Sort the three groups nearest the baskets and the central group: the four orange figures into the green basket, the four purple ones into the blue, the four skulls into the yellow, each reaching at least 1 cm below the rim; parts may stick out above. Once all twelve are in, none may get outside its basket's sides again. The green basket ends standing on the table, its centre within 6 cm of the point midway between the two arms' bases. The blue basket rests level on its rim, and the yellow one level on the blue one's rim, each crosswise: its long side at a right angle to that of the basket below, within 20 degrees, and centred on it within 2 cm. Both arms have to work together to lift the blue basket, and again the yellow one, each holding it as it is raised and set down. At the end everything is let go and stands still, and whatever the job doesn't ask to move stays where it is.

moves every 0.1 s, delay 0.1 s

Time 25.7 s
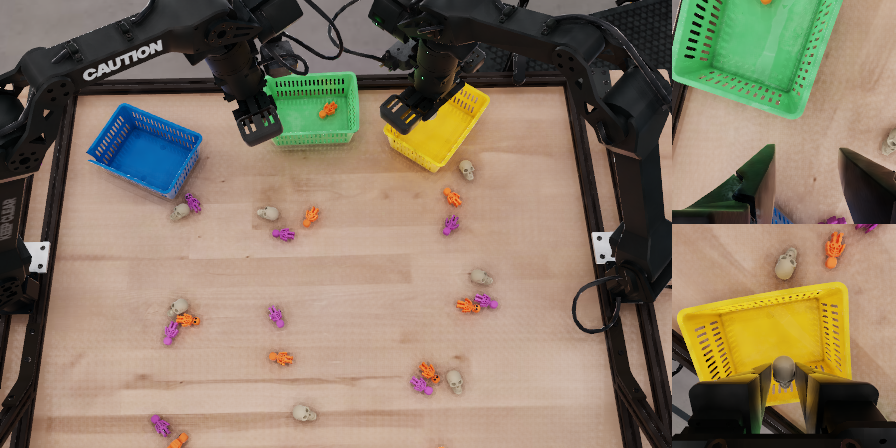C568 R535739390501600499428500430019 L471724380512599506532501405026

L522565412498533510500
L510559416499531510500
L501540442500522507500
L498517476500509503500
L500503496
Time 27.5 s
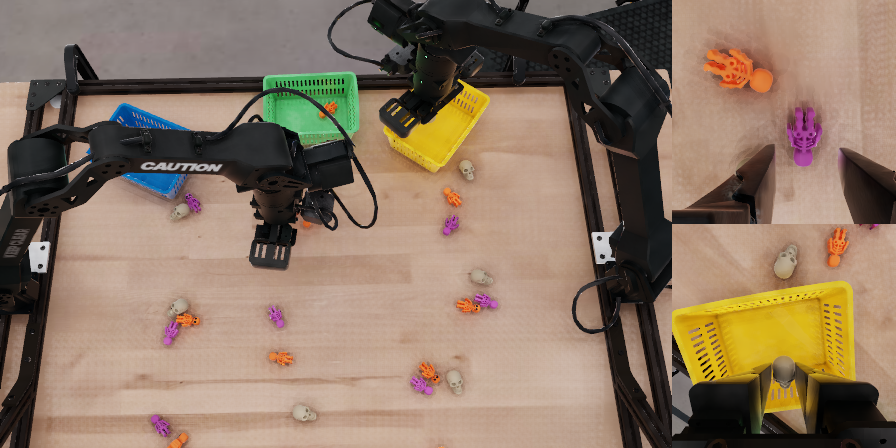C568 R535742390501600499428500430019 L477749346500600500487500401026

R501506500
R501505499
R501503500
R500503500 L501501500
R500503500 L501503500
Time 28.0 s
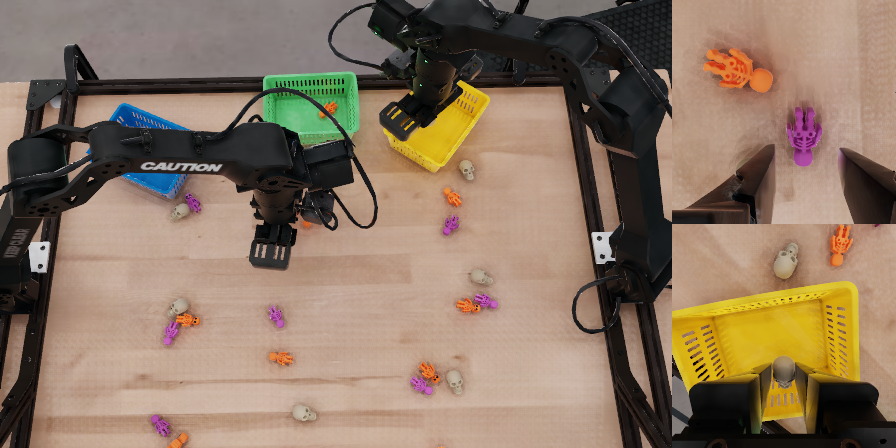C568 R535744390501600499428500430019 L477749346500600500487500401026

R501505500 L501503500
R501505500 L500504499
R500505501 L500504500
R499503501 L500503500
R500504500 L500503500
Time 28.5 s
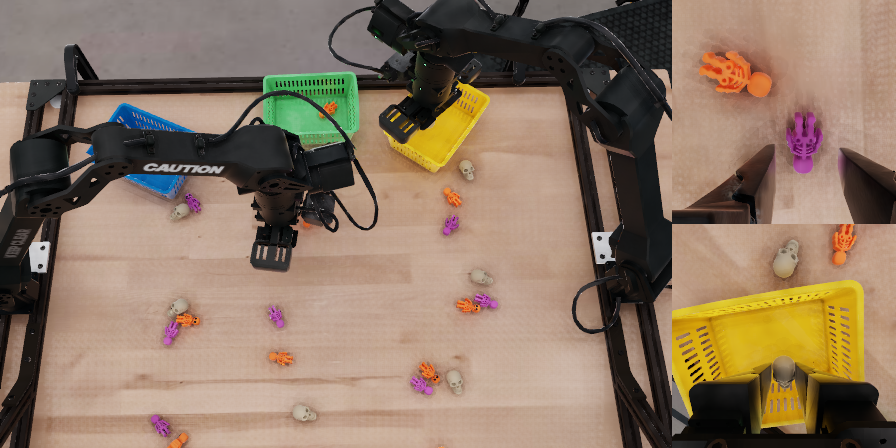C568 R535747390501600499428500430019 L477750346500600500487500401026

R500504499 L500504500
R500505499 L500504500
R500504500 L499504500
R500504501 L499505501
R500503500 L500503500
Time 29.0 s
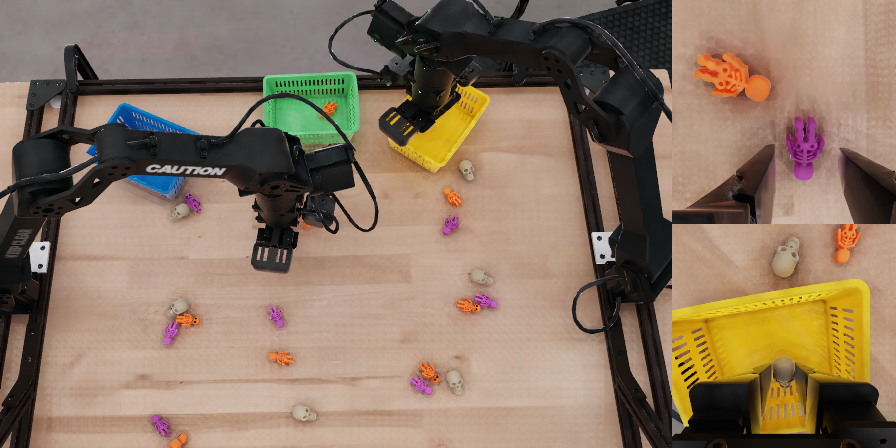C568 R535749390501600499428500430019 L478752345500600500487500401026

R501504500 L500502500
R500505500 L499502500
R501505500 L499504500
R500504500 L500503501
R500504500 L500503500
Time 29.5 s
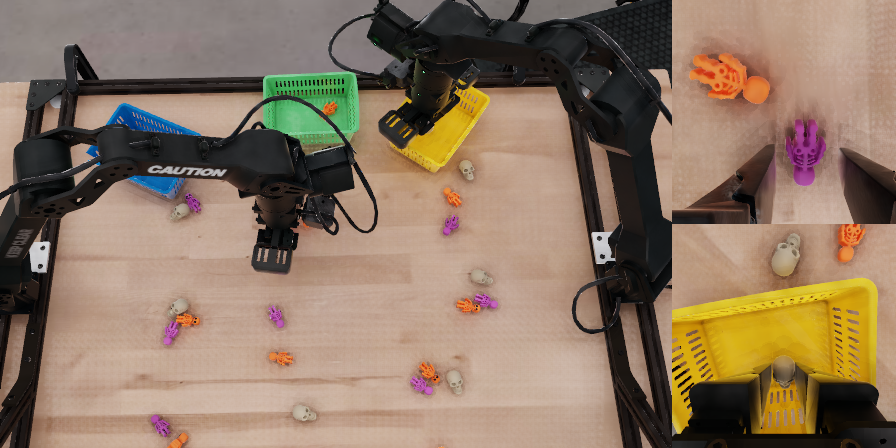C568 R535751390501600499428500430019 L478753345500600500487500401026

R500503500 L500502499
L499503500
L499504500
L499505501
L500504501
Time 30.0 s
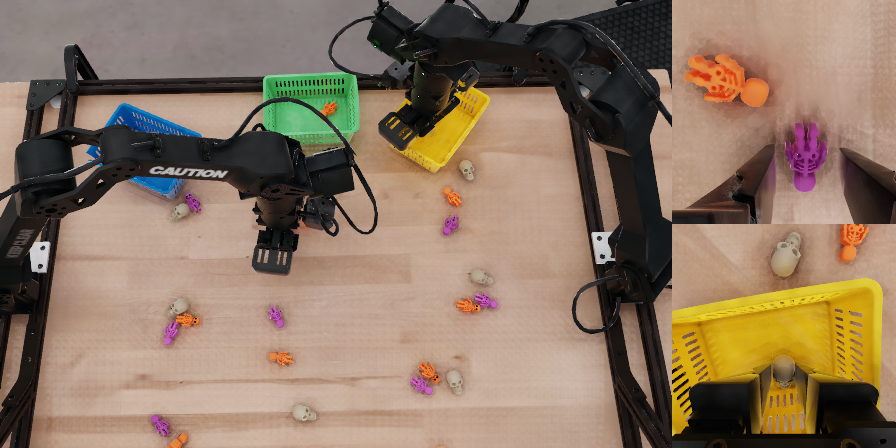C568 R535752390501600499428500430019 L478754345500600500487500401026

L499505500
L499504500
L500503500
L499504500
L500500500
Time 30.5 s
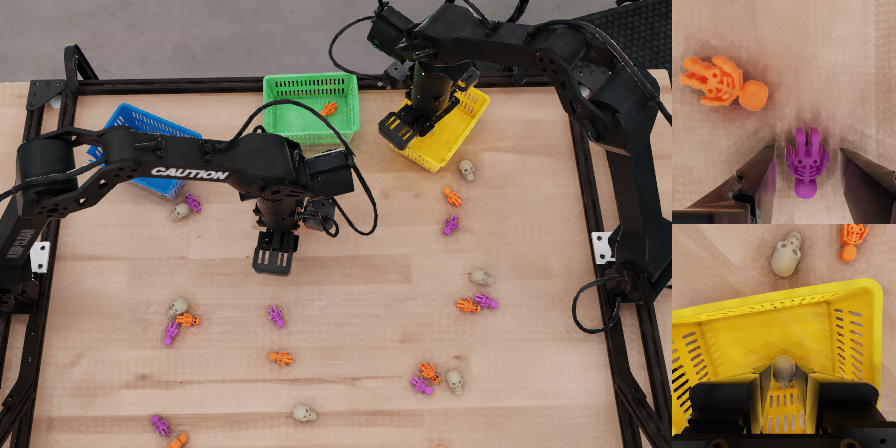C568 R535752390501600499428500430019 L478755345500600500487500401026

L500500500
hold
hold
hold
hold
R500500500500500500520 L499501501500500500474
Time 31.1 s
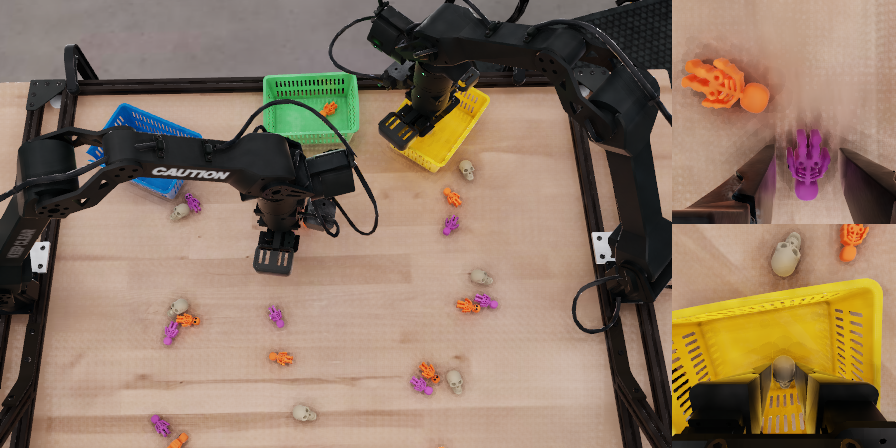C568 R535752390501600499428500430019 L478755346500600500487500401026

R500500500500500500520 L499501501500500500474
R500500500500500500516 L500500500500500500485
L500501499500500500488
L500501499500500500488
L500500499500500500488
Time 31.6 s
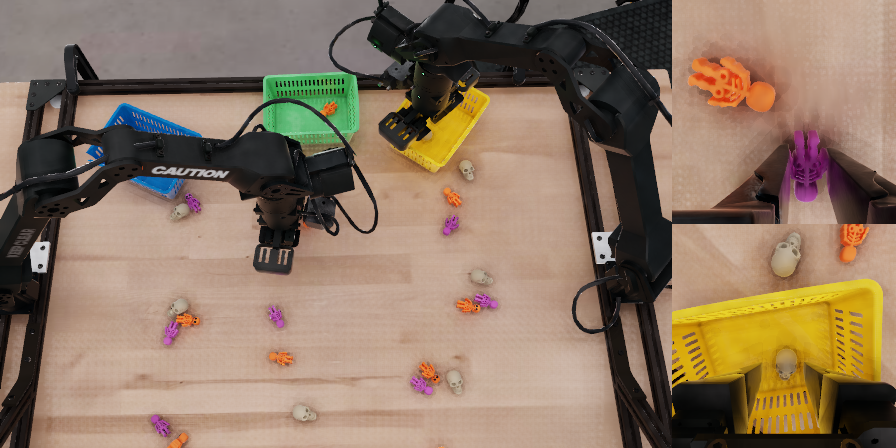C568 R535752390501600499428500430037 L478755346500600501487501401013

hold
R499488499 L496490502
R497476498 L492479503
R497478499500492501500 L492479505500503499490
R498488498500485502500 L493483506501505499490
R497493498500481502500 L494488505501505499490
R497492498500481502500 L493488505501505500490
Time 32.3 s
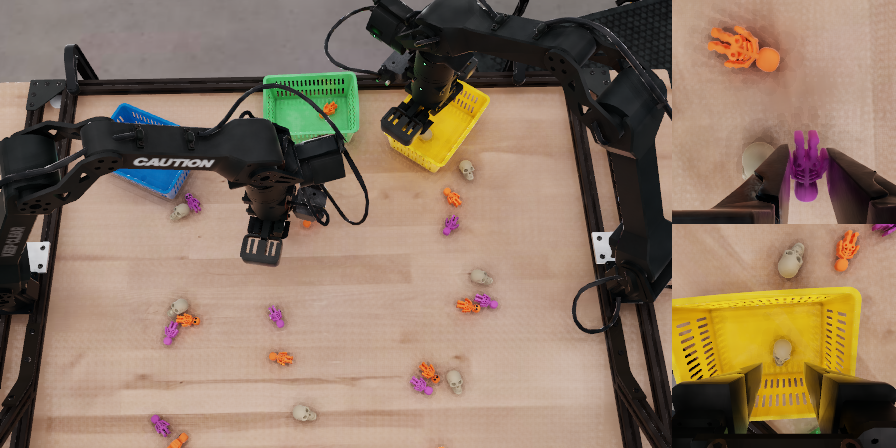C568 R534745389500600499438499421037 L474749347500600500483500401013

R497492498500482502500 L493489506500506500490
R497492497499481502500 L492489507500506499490
R496492497499481502500 L492489506500505499490
R496492497500482501500 L492489506501505500490
R496493496500481501500 L492489506501505499490
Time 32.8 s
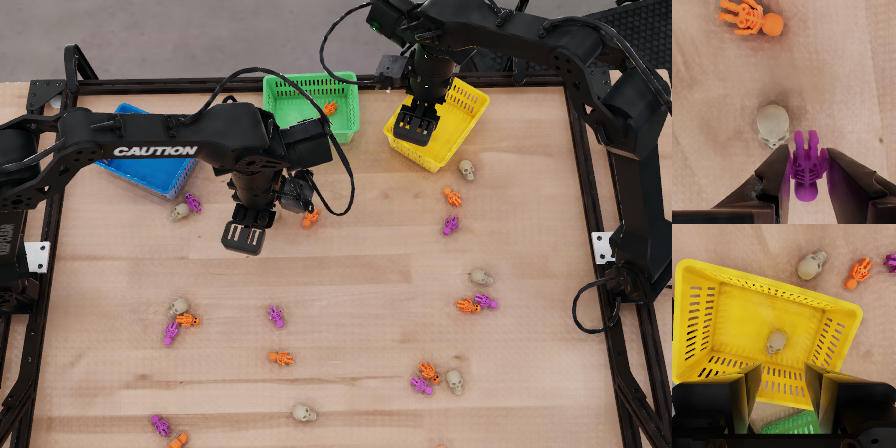C568 R533741388497600496467495406037 L470744350499600500474500403013

R495492496500481502500 L492490507501506499490
R494492496500481502500 L491491507500506500490
R494492495500482502500 L491490507501505500490
R493491494499481502500 L491490506501505499490
R493492494499481502500 L490491506501506499490
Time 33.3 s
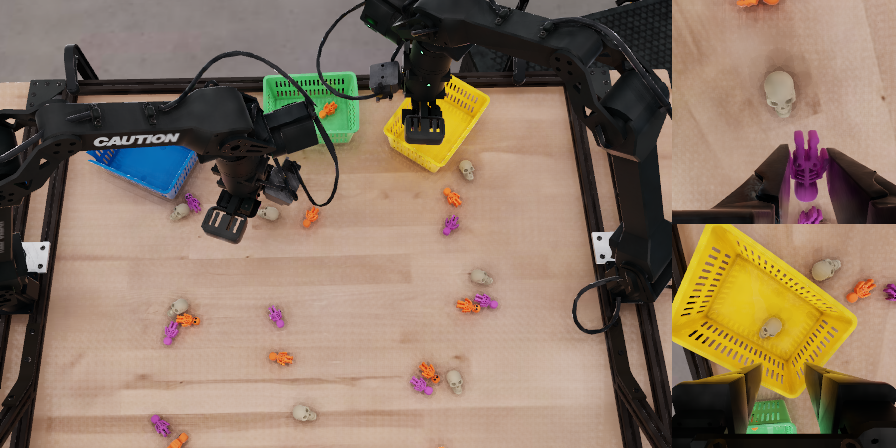C568 R530737386495600494498494400037 L465739353500600500465500406013

R495496496500489501500 L495494504500504500490
R498499499500497500500 L499496502
L501497501
hold
hold
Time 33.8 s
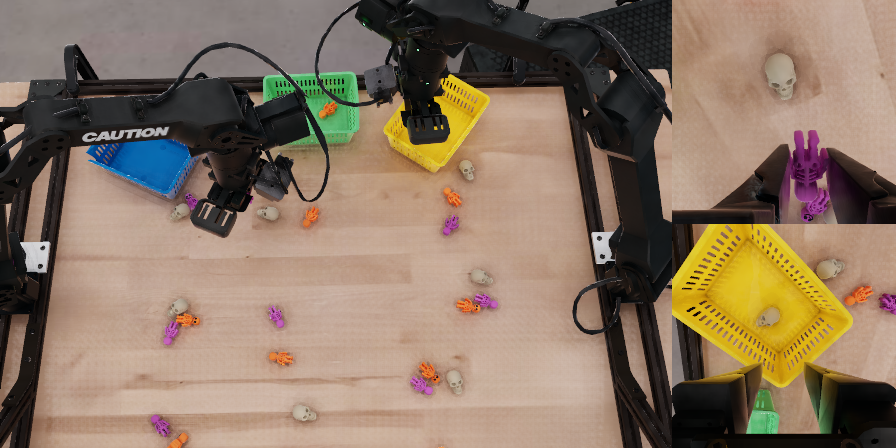C568 R528735385494600492511493401037 L463738354499600500460500408013

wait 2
L494499506
L477500523
L455502540
L439504546
L433505540501500501490
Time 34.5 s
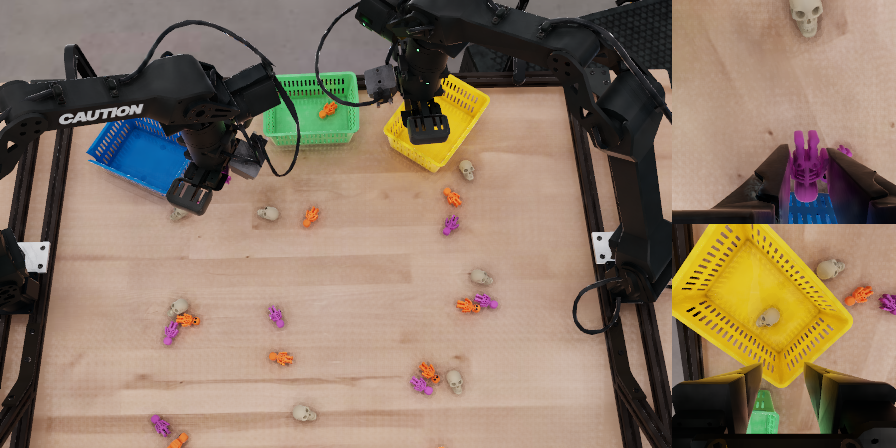C568 R528735385494600492511493401037 L451738365500600500461500408013

L440504529
L460504516
L484502505
L497500501
hold
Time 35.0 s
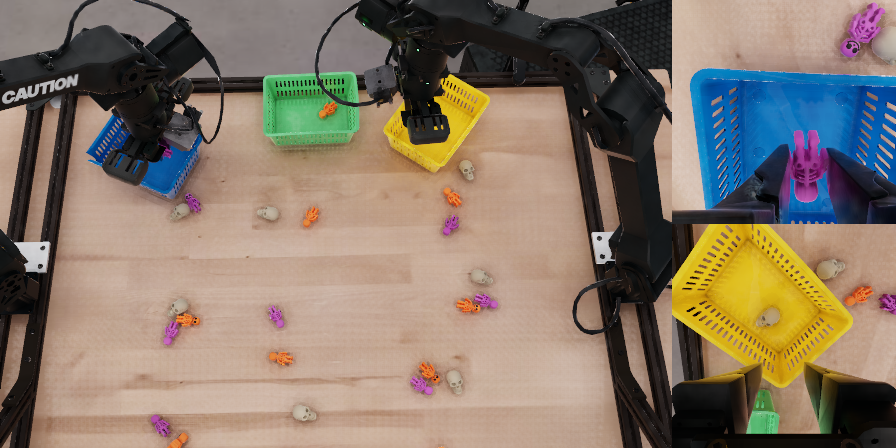C568 R528735385494600492511493401037 L431739375500600501461500408013

hold
hold
hold
R493501497500496501500
R477505490500486502500
R456511480500475504500
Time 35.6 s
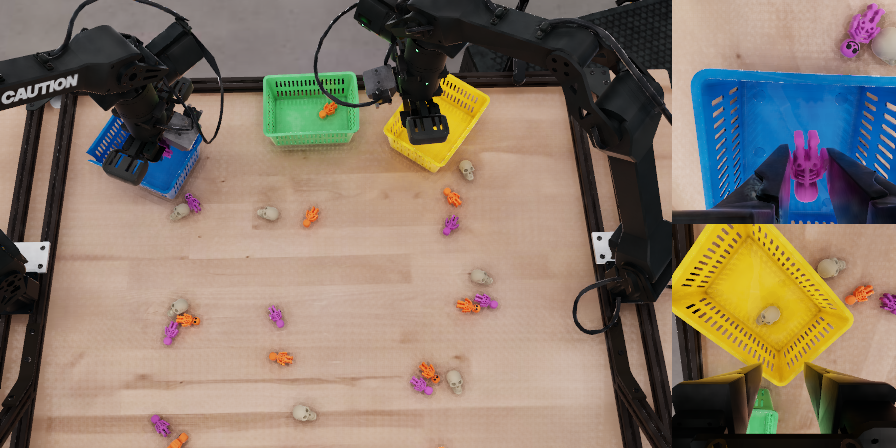C568 R526736384494599492515493401037 L431739375500600501461500408013

R440516468501465505500
R433520458501459506500
R435522450500458507500
R443522448500462506500
R457519454500469505500
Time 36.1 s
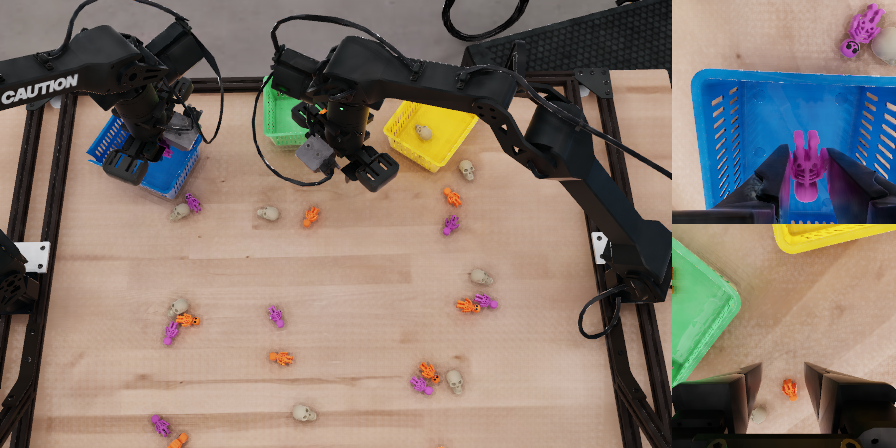C568 R497745365491599486572497430037 L431739375500600501461500408013

R475513470500481503500
R491506489500492501500
hold
hold
hold
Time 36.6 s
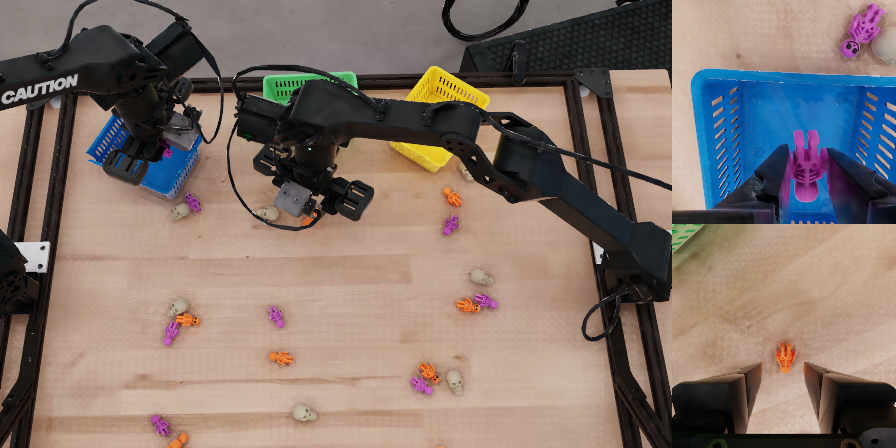C568 R488749354491598483586499449037 L431739375500600501461500408013

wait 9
L500505500
L500510499
L500507500
L500507500
L500508500
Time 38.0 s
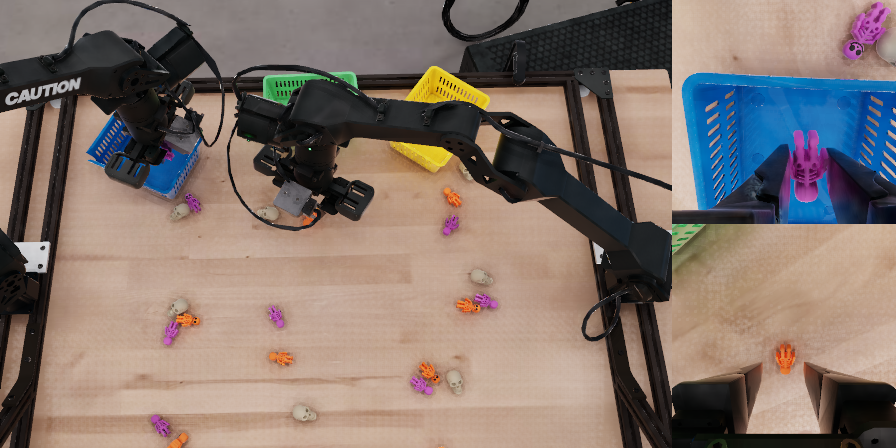C568 R489750355491598483586499449037 L431741375500600501461501408013

L500509500
R500502499 L500508500
R499504499 L500508500
R500505498 L500507500
R500504500 L500506500
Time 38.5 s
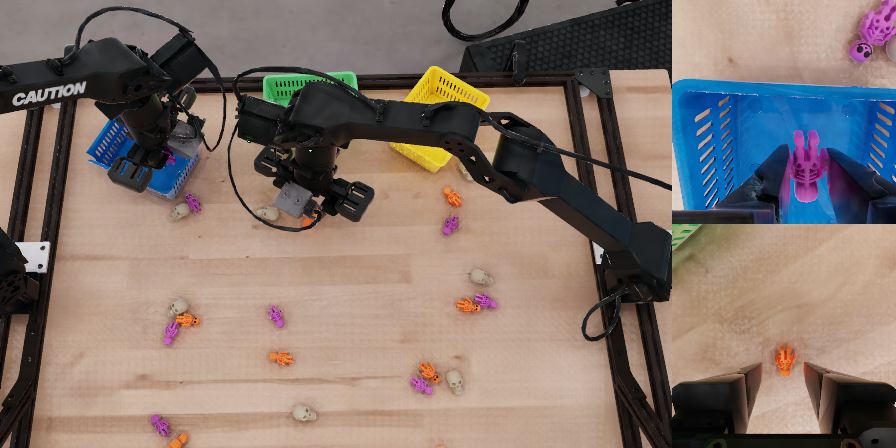C568 R489751354491598483586499449037 L431745375500600501461501408013

R500505499 L500506500
R500504499 L500505500
R501505499 L500505499
R500504499 L500505499
R500503499 L500506500
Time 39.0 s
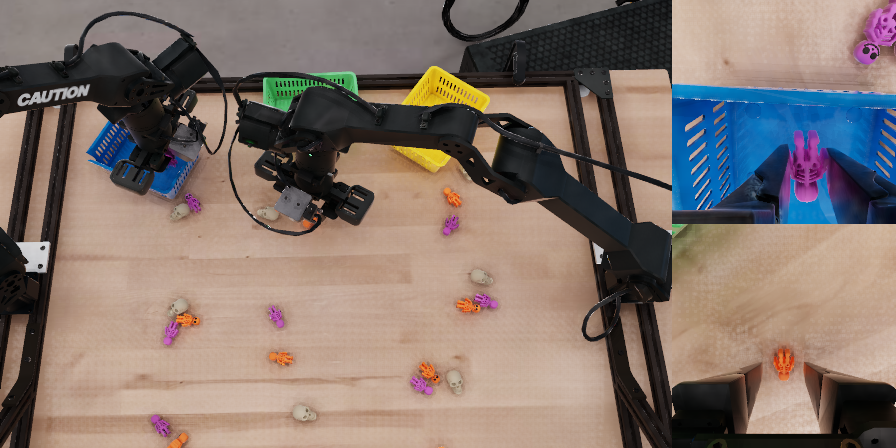C568 R489753354491598483586499449037 L431747375500600501461501408013

R500502500 L500504500
R500503500 L499504500
R500504499 L500505500
R499504499 L500505499
R500504499 L500505499
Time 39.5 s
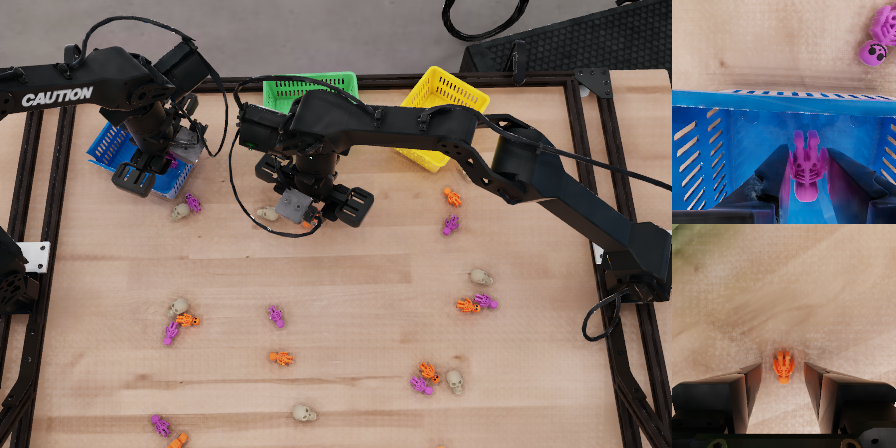C568 R489754354491598483586499449037 L431750375500600501461501408013

R500504500 L500505500
R500503499 L500504500
L499503500
hold
hold
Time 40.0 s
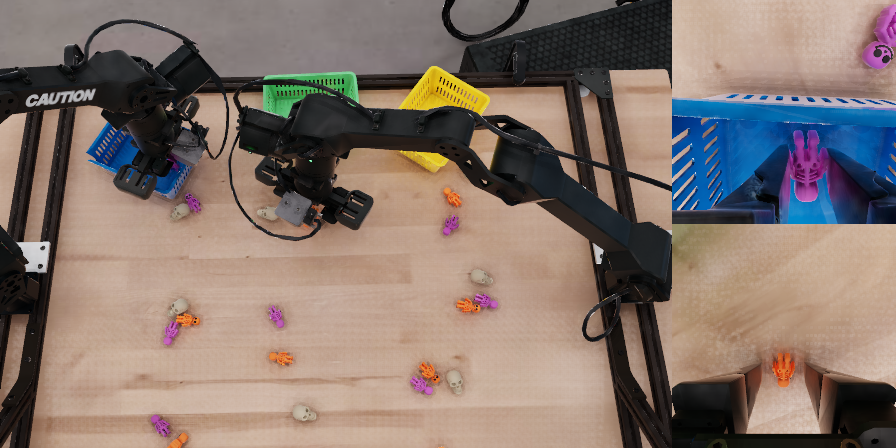C568 R488755353491598483586499449037 L431751375500600501461501408013

hold
hold
R500501500500500500462 L500500500500500501526
R500501500500500500462 L500500499500500501526
R500499501500500500475 L500500500500499500521
R501500500500500500487 L500500500500500500505
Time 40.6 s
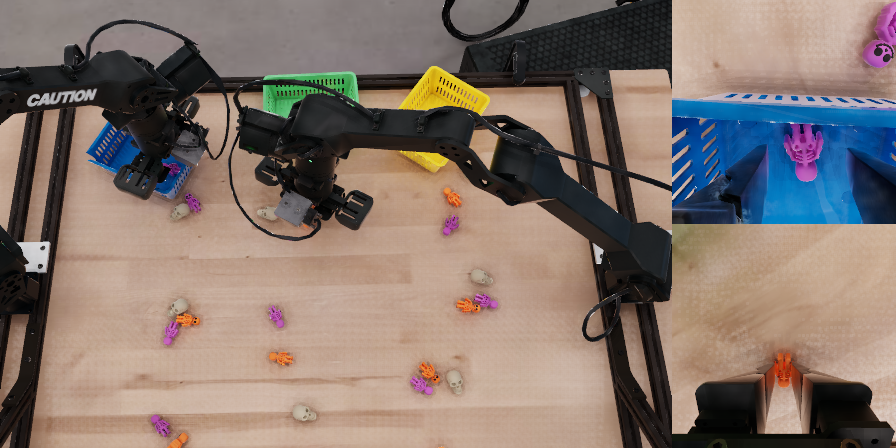C568 R488755353491598483586499449013 L431751375499600501461500408035

R500500500500500500487
R501501500500500500487
hold
R500489505 L501488499
R500479510 L501476497
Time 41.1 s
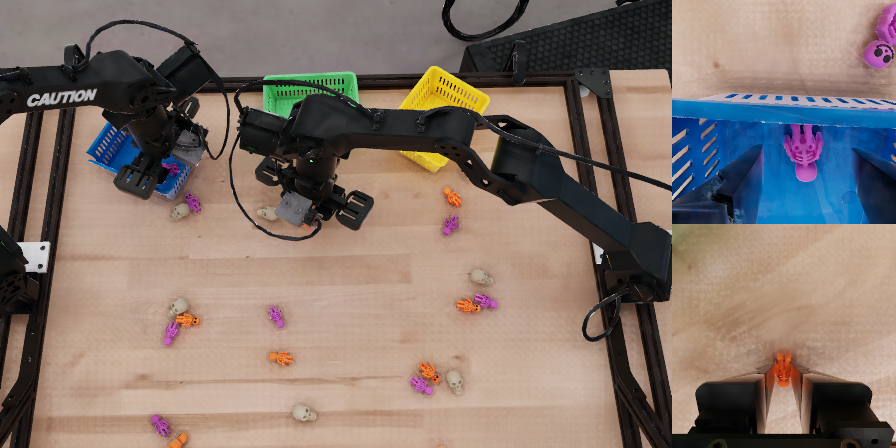C568 R488755353491598483586499449013 L431751375499600501461501408038

R499472519502505504490 L505465493500505500500
R498473523505508508490 L508462488500510500500
R498474528506510509490 L512462482500512499500
R498474530507511510490 L514464479500512499500
R498473532507511510490 L516467476500513500500
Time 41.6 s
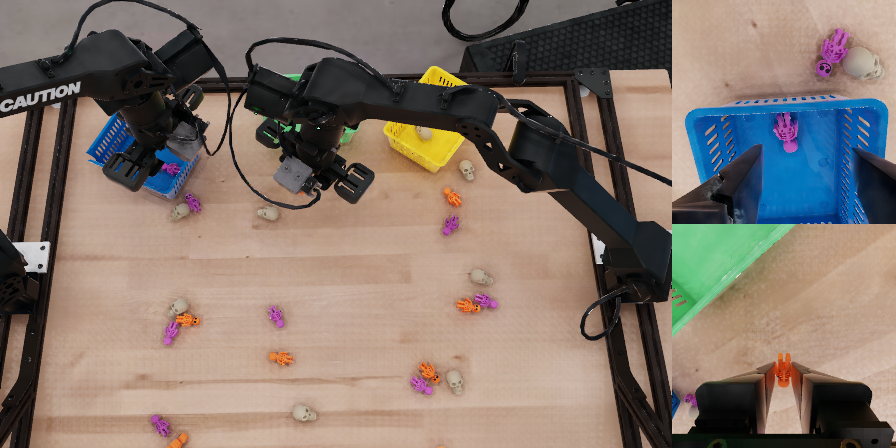C568 R487743364480598490580510441013 L435734369499600500449500414038

R497473534507511510490 L517469475500513500500
R497472536507510510490 L518471472500513500500
R497472537507510510490 L518473471500512500500
R499482523504506506490 L512483483500507499500
R499493508501502503490 L504494494
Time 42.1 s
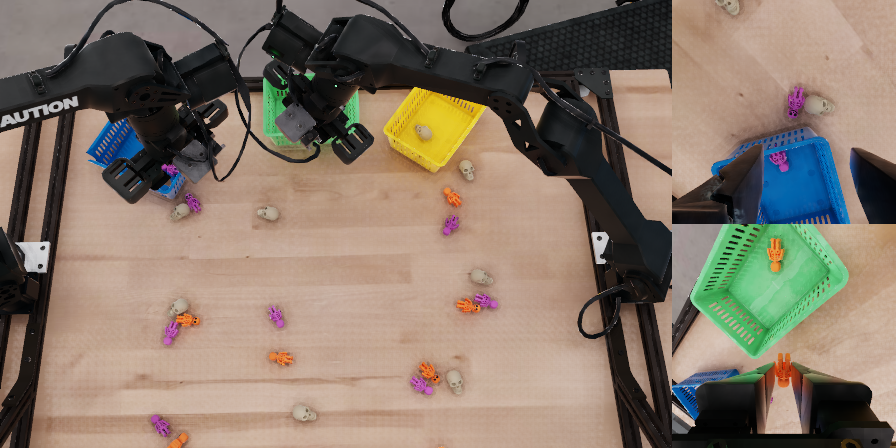C568 R486730381464593506565530430013 L444720357500600500432500426038

hold
hold
hold
hold
R497518520501509500490
R494554556503526500490
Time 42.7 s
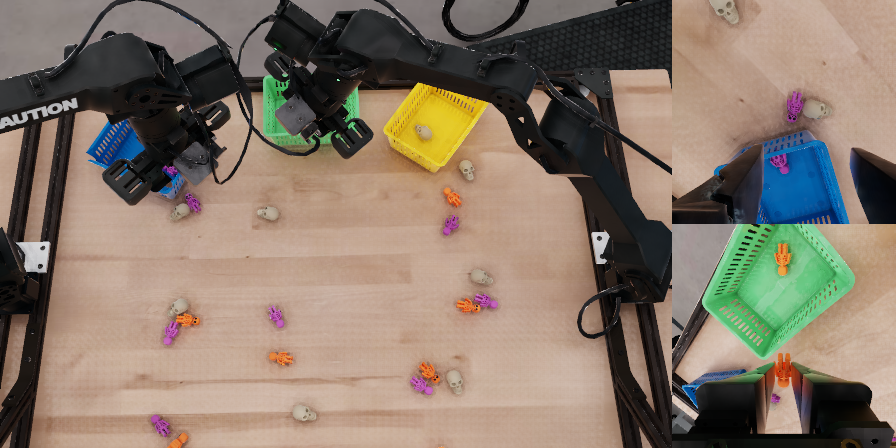C568 R485730382463593507563531429013 L444719356500600500432500427038

R497566567503531501490
R501540539502518500490
R500509510501504501490
R497498498
hold
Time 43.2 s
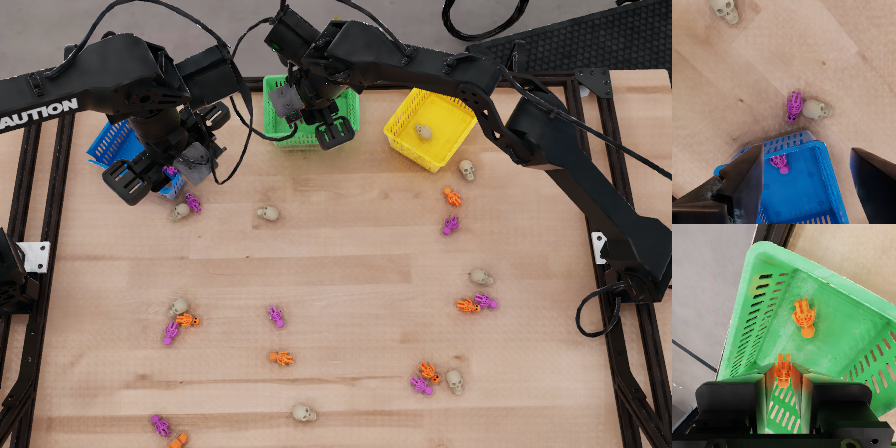C568 R484748400467592521541534415013 L444719356500600500432500427038

hold
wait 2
L506504497500502501500
L522512486500505500500
L541524469500510500500
L553536452500513500500
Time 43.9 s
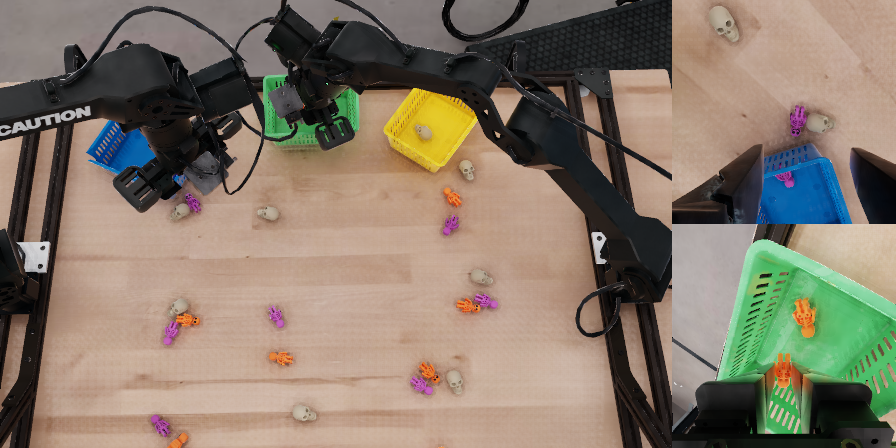C568 R484749400467592521541534415013 L450722352500600500428500430038

L556544436500516499500
L548548427500516499500
L537547426500515500500
L524539436500511500500
L513525459500507500500
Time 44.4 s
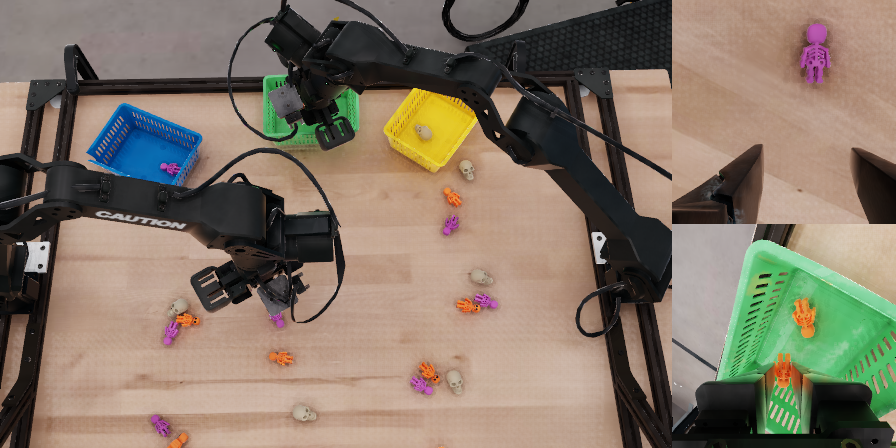C568 R484749400467592521541534415013 L472744320500600500413500451038

L505510483
L502502497
hold
hold
hold
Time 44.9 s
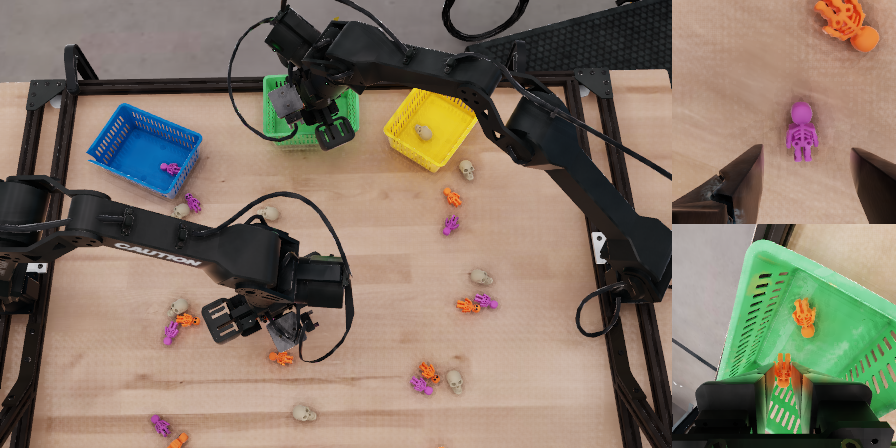C568 R484749400467592521541534415013 L475749313500600500411500455038

hold
L500503500
L500504500
L500505500500499500500
L500505500
L501505500
L500505500500499500500
L500505500
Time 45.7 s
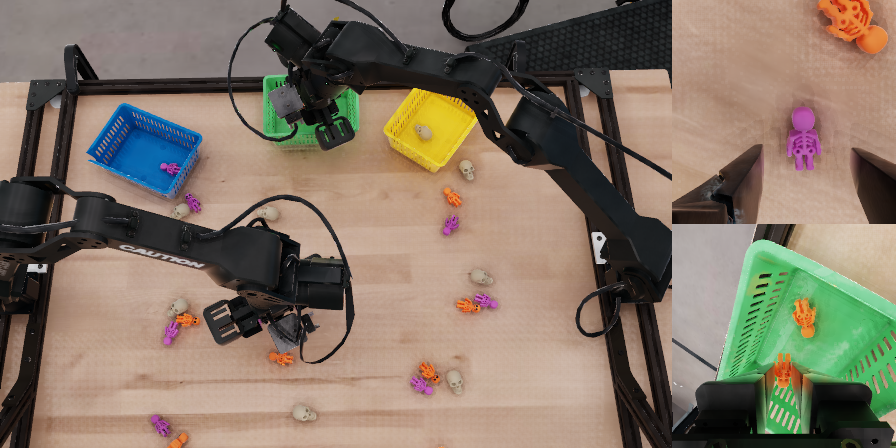C568 R484749400467592521541534415013 L475751313500600501411500454038

L500505499
L500506500500499500500
L500505500
L501505501
L501505500500499500500
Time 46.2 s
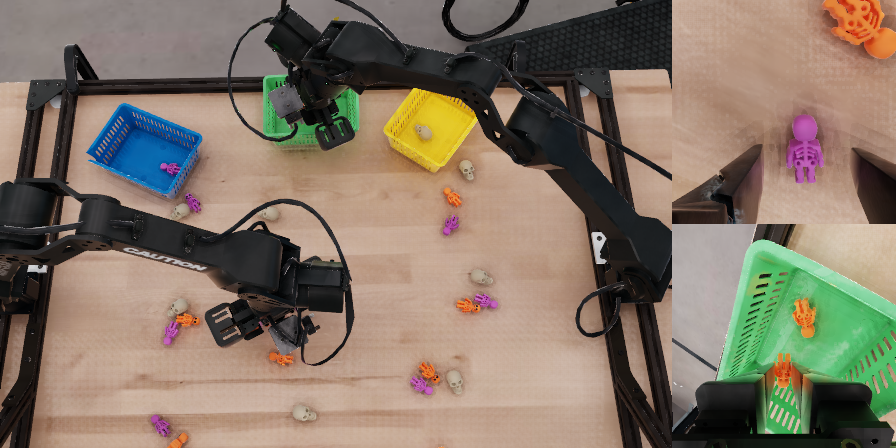C568 R484749400467592521541534415013 L475754313500600501412500453038

L500503500
hold
hold
hold
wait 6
R500500500500500499528 L500500500500500500462
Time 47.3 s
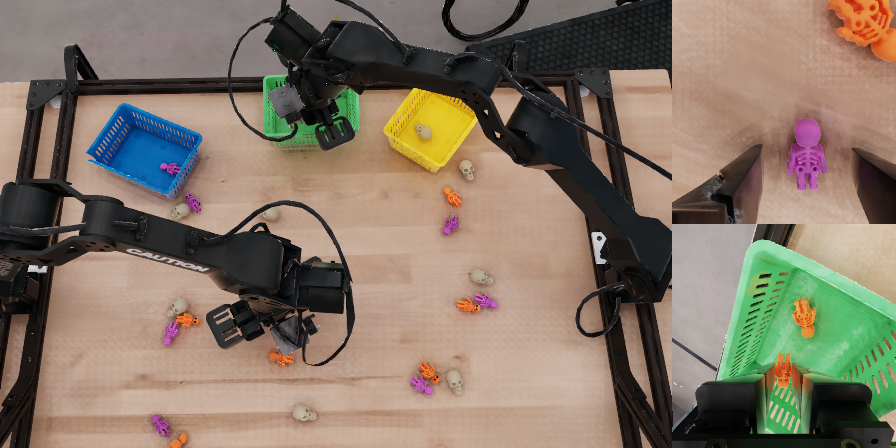C568 R484749400467592521541534415013 L475755313500600501412500452038

R500499501500500499528 L499501500500500500462
R501500501500500500522 L500500500500500500475
R500501499500500500505 L500500500500500500489
R500500500 L500499500500500500489
L500499500500500500489
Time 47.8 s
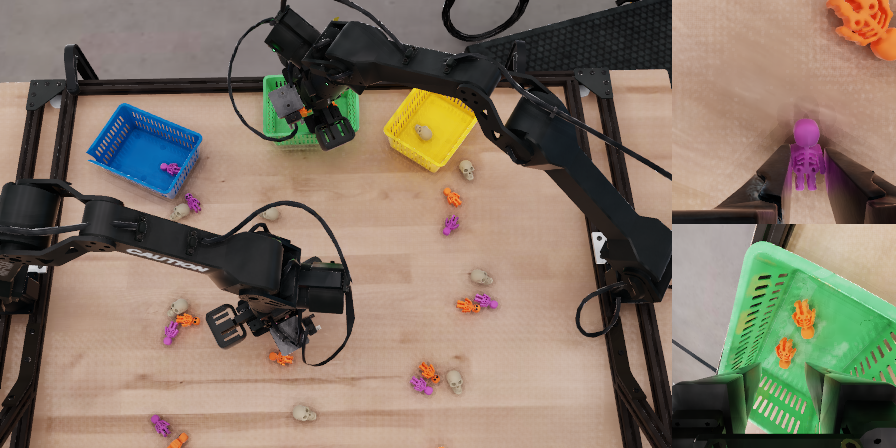C568 R484749400467592521541534415039 L475755313500600501412500452012

hold
R500488499 L496490503
R501477498 L491480506
R500472496496505503500 L484476511500497500490
R499474494493510506500 L481477513500494500490
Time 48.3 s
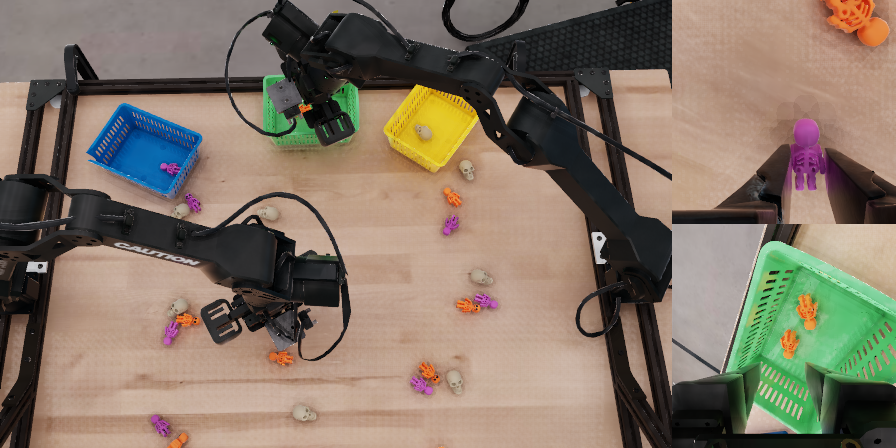C568 R484743399467592521540534415039 L473750314500600501413500451012

R498477492491513508500 L479478515500492500490
R498477491491513508500 L479478515500492500490
R497477488491513507500 L476478516500492501490
R497476487492513507500 L476477516500492501490
R496476484492512507500 L474477518500492500490
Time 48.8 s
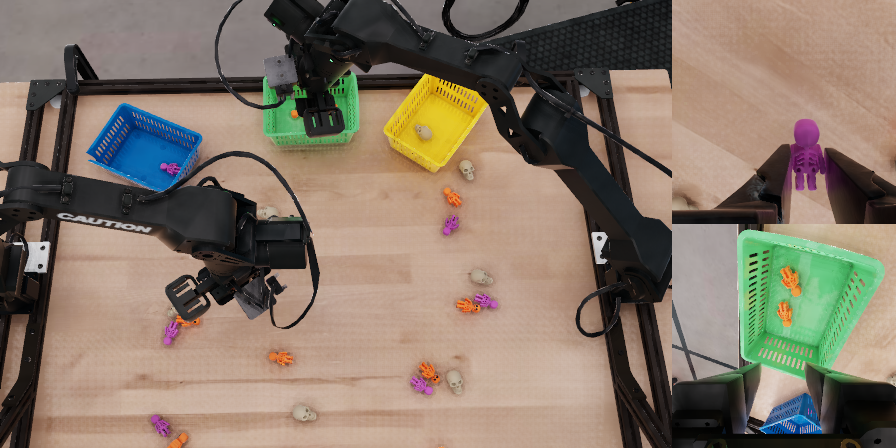C568 R483731395461590517516524404039 L462738322500600501419500441012

R496477482491512507500 L474478518500492500490
R495477480491513507500 L473478519500492501490
R495478477491513507500 L473478519500492501490
R494477474491513508500 L472478519500492500490
R494477472491513508500 L472478519500492500490
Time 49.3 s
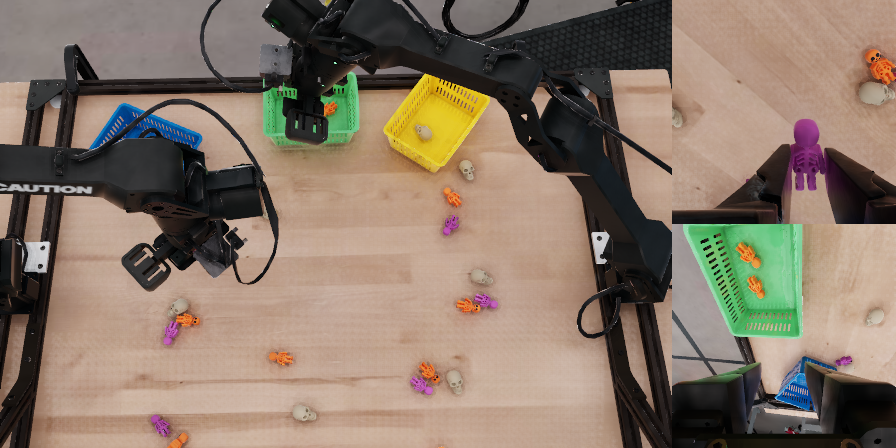C568 R480720385454588514491511401039 L449726331500600501429500430012

R496486484495508504500 L483487511500495500490
R499495494498503501500 L494496503
hold
hold
hold
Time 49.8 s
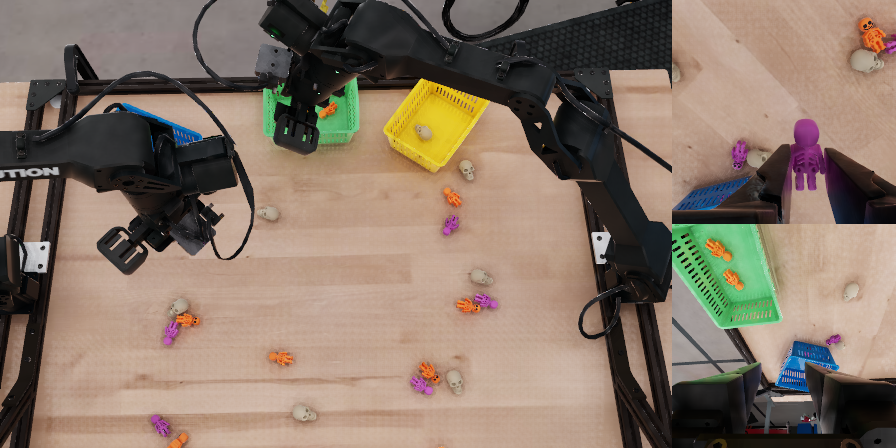C568 R479715379451586513481505402039 L444722335500600501433500426012

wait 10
L499502504
L499506517500497500490
L497514533500494500490
L492521547500492500490
L485525556500490500490
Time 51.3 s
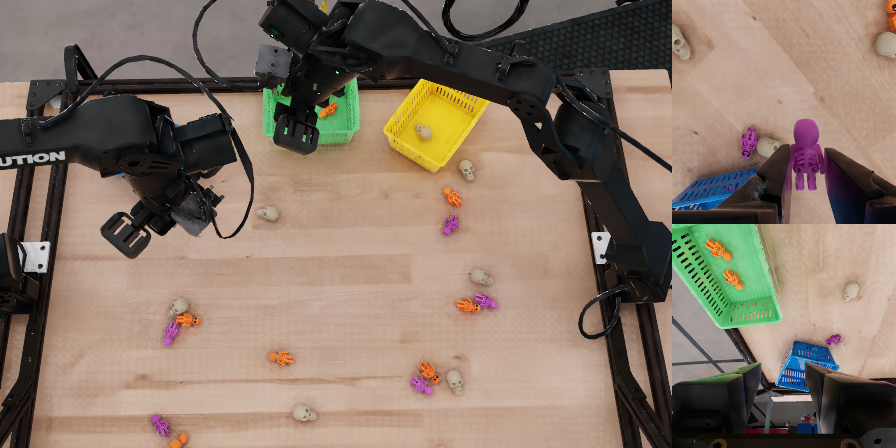C568 R479715379451586513481505402039 L442725343500600501437500422011

L477527561500489501490
L469529562500488501490
L462529557500488500490
L459526549501490500490
L461523539501492500490
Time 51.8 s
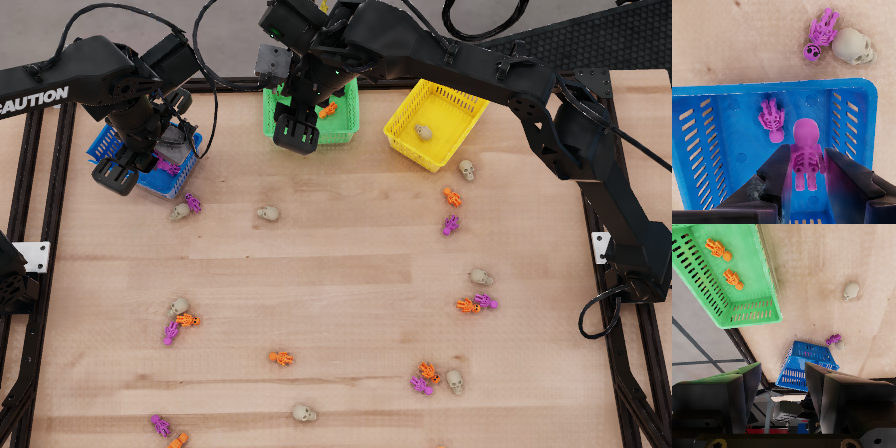C568 R479715379451586513481505402039 L428739372500600500454500411011

L468518528500493500490
L479511515500495501490
L492504506
hold
hold
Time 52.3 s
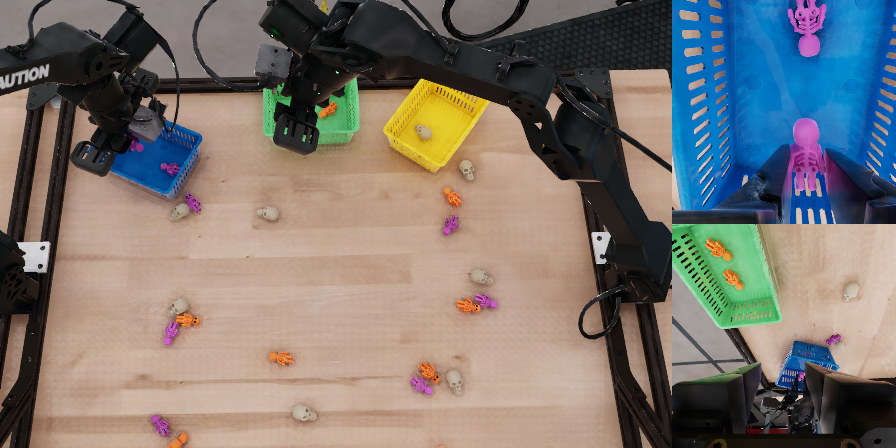C568 R479715379451586513481505402039 L417745382499600501461500408011

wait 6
R492522486498500497500
R479571453494499490500
R477610422491499483500
R488598428493499484500
R499545466497500493500
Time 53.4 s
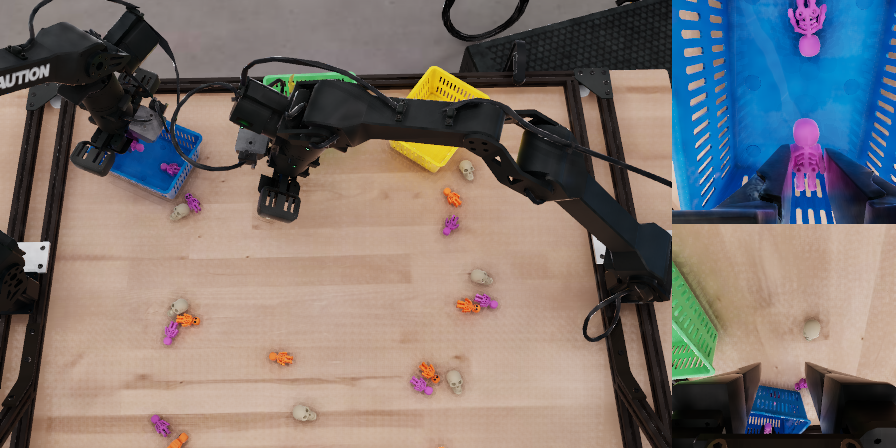C568 R474743359465593507483500402039 L417745382499600501461500408011

R500508495
R500499503
hold
hold
hold
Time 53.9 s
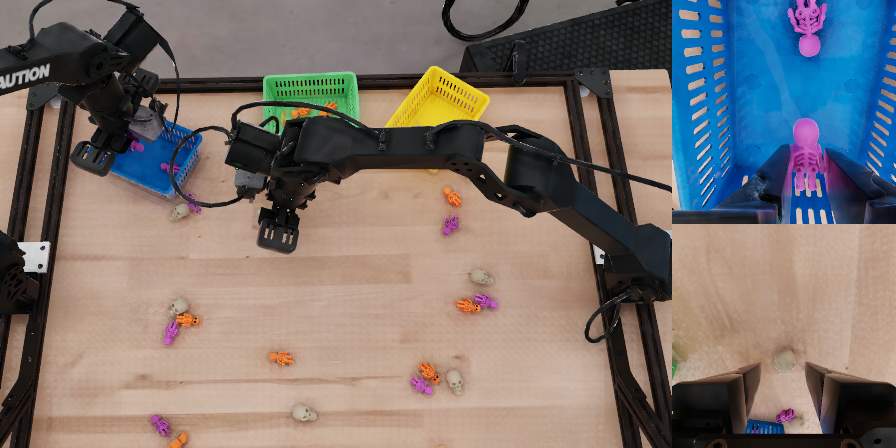C568 R474750354467594506482500402039 L417745382499600501461500408011

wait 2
R499501500 L500502500
R498503500 L501504500
R498504501 L500505500
R498505501 L500506499
R498502500 L500504500
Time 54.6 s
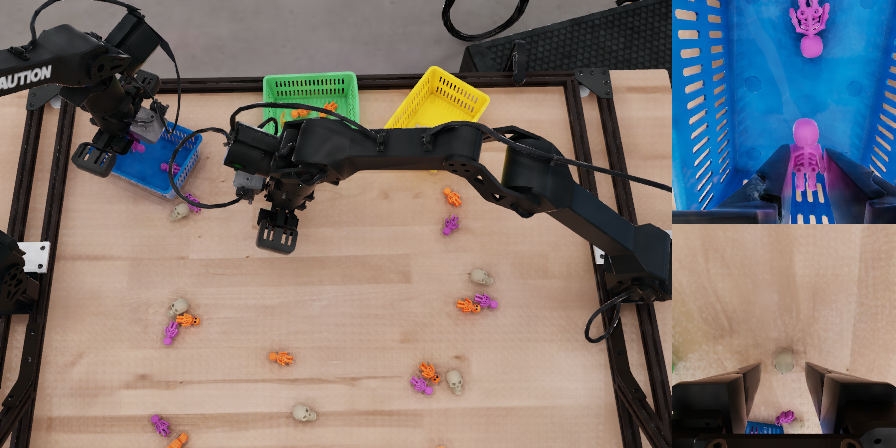C568 R473751354467594506482500402039 L417746382499600501461500408011

R498501500 L499504500
R498504500 L499505499
R498505501 L500505499
R498505500 L500505500
R498503500 L500504500
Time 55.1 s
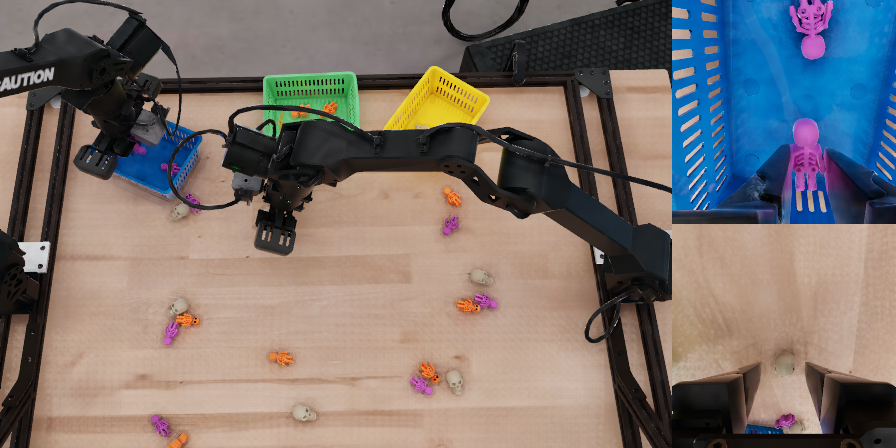C568 R472752354467594506482500402039 L417748382499600501461500408011

R499502501 L499504499
R499503500 L500504500
R499503501 L500506500
R499503501 L500506500
R499503500 L500504498
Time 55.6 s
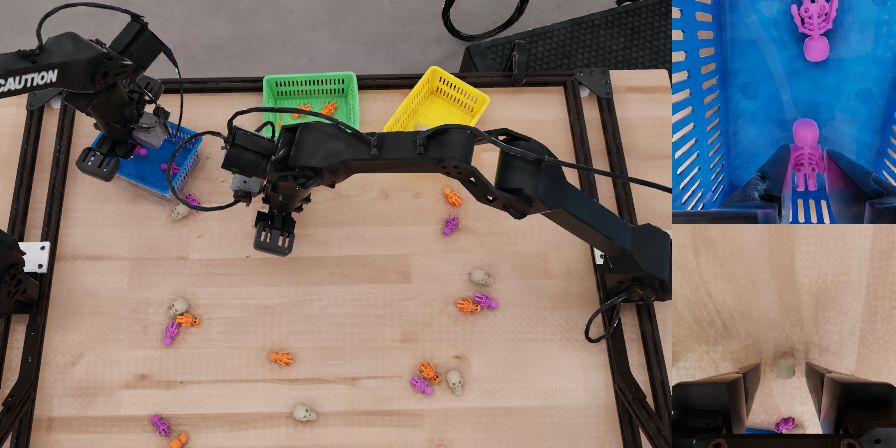C568 R472754355467594506482500402039 L417750382499600501461500408011

R499502500
R499504500
R499504500
R499504500
R499503500
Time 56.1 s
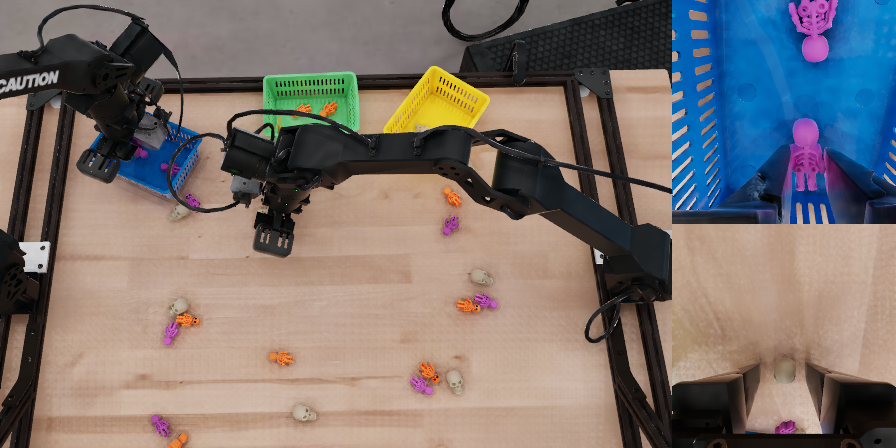C568 R472755355468594506482500402039 L417751382499600501461500408011

R499504500
R500504499
R500504499
R500500500
R500500500
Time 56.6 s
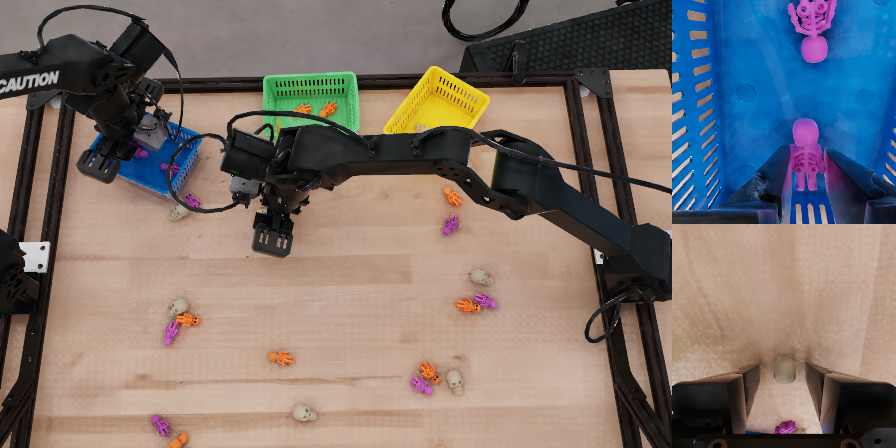C568 R471755355467594506482500402039 L417751381499600501461500408011

hold
hold
hold
R501502500500500500460 L500500500500500500528
R500501500500500500460 L499500500500500500528
